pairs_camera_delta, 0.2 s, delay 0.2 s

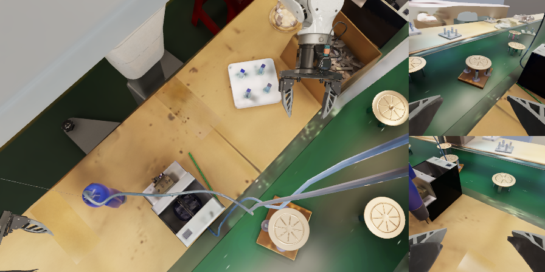R -353 250 712, 78 31 54, -23 95 -21, 79. L 251 -58 817, -6 98 19, -100 -4 -8, 79. Camera 968, 0 -24 -97

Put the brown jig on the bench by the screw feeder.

L: position x=-48 y=+54 z=+6 rotation rx=+1.5 ry=+3.7 rz=+6.0
